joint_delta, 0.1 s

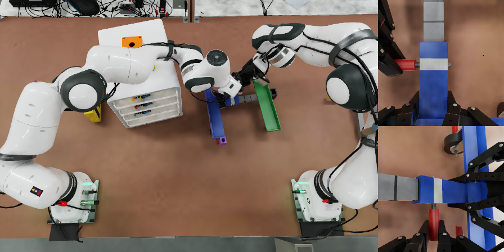R joints 30 30 -9 -115 60 119 146, 461 -180 65, -35 61 -71, -9 73 67, 17. L joints -27 60 -45 -79 44 130 4, 396 -133 62, 1 -18 -98, -99 -13 1, 39. Camera -98 20 1039, 36 0 -93, -1 -100 -1

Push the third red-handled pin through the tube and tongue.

R501496500496500501500483 L502505500505499505503461
